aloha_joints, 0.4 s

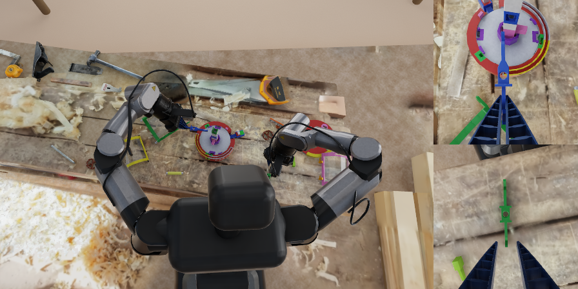R joints -91 -79 103 -114 74 -63 -21, 266 -237 60, -24 9 -97, 36 93 0, 28. L joints -84 54 -83 -58 -49 -74 -2, 442 143 108, -16 -50 -85, -97 22 5, 5. Camera -14 33 1271, 30 -2 -95, -5 -100 1
[-1.474, 0.936, -1.444, -1.020, -0.851, -1.300, -0.042, 0.05, -1.595, -1.374, 1.796, -1.981, 1.296, -1.098, -0.370, 0.27]

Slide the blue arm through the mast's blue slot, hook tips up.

[-1.571, 0.877, -1.552, -1.000, -0.797, -1.301, 0.072, 0.00, -1.595, -1.374, 1.796, -1.981, 1.296, -1.098, -0.370, 0.27]
